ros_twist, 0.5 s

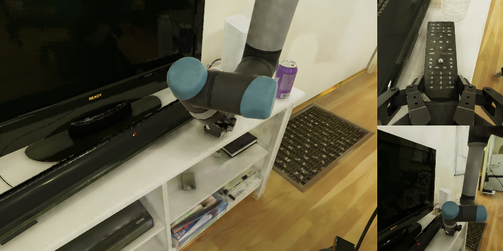R 474 196 321, 18 -56 -81, -95 -31 0, 51. Camera 123 615 768, 57 -51 -64, -66 -75 1

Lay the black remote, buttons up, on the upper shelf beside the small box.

twist: {linear: {x: -0.065, y: -0.001, z: 0.054}, angular: {x: 0.03, y: 0.01, z: -0.05}}
gripper: {position: 0.035}
